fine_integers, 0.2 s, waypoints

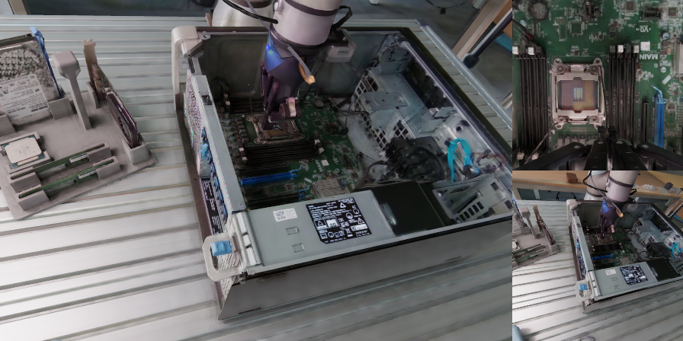R 371 -59 86, 0 0 -100, 100 0 0, 2. Camera 737 -264 497, -52 30 -80, 27 95 18
37149,-5869,8578,22214,22206,-45,234

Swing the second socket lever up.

37176,-4629,10280,22206,22206,-42,0
